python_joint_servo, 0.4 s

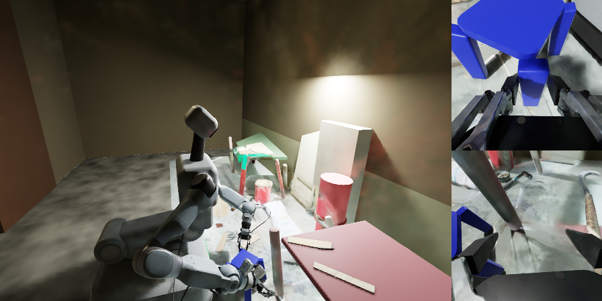R joints -122 50 43 114 32 -3 -6, 288 -338 215, 77 19 -61, 25 -97 0, 101. L joints 36 -57 31 -77 -2 -6 67, 271 -13 129, -37 -65 -66, -89 45 6, 40. Camera -134 -1059 1161, 26 92 -29, 96 -27 0
right.servo_j([-2.127, 0.867, 0.742, 1.989, 0.565, -0.048, -0.102])
right.gripper.move(0.101)
left.servo_j([0.630, -0.993, 0.549, -1.342, -0.039, -0.102, 1.171])
left.gripper.move(0.040)

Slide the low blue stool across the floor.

left.servo_j([0.642, -0.977, 0.537, -1.350, -0.047, -0.103, 1.157])
left.gripper.move(0.000)
